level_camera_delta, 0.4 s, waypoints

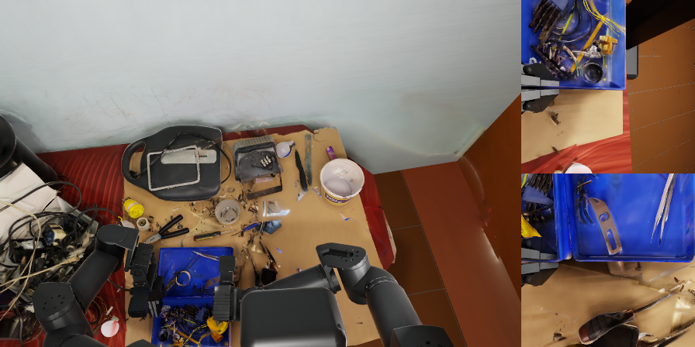R -98 1250 172, 0 100 9, 100 0 -1, 5. L -326 1246 155, 3 85 -52, -100 0 -6, 4. Camera 1292, 0 89 45, 100 0 0

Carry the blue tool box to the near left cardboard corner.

R500501502501500500495 L500501497499500500496
